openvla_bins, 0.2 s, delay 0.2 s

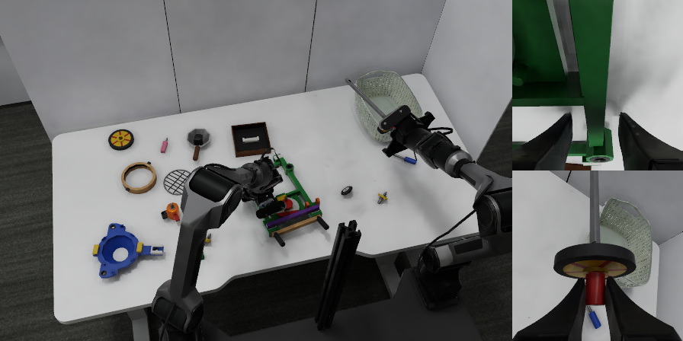R 359 -109 1352, -15 -30 94, 75 -66 -9, 16. L -10 61 1442, -15 25 96, -93 31 -22, 39. Camera 1231, 0 -58 -81

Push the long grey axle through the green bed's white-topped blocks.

128 128 128 128 128 128 0 129 128 128 128 128 128 79
